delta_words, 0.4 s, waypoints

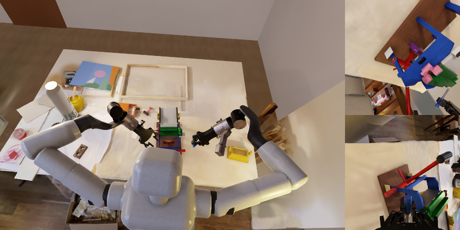R 140 970 500, -73 67 -16, -68 -70 22, 11. L -71 947 493, 63 75 -20, 64 -36 68, 31. Camera 1152, 2 82 57, 100 -3 0

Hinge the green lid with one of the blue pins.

R left 58 down 16 near 11 tipaway 15 ccw 1 tipright 2 close 11
